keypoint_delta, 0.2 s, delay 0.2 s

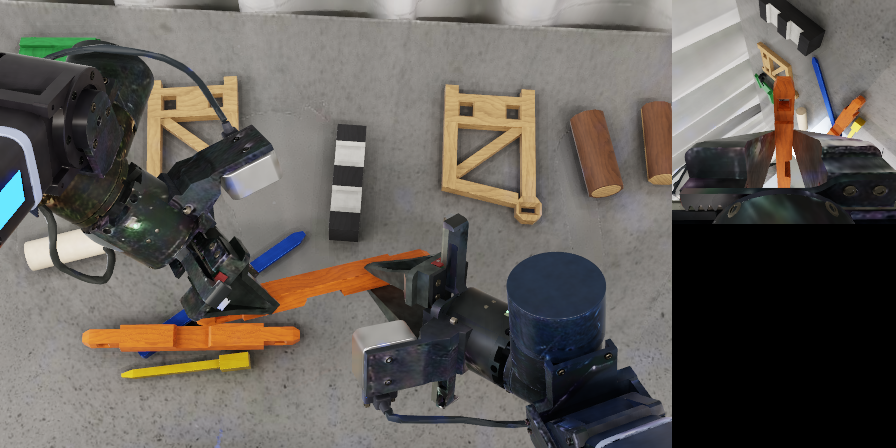R 34 681 205, -71 46 53, 0 75 -66, 16. L -65 649 187, 64 73 -23, -42 58 70, 43. Camera 834, 0 94 35, 100 0 0

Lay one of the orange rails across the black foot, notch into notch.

R500500500500512489500488511 L505505498502497497498503504
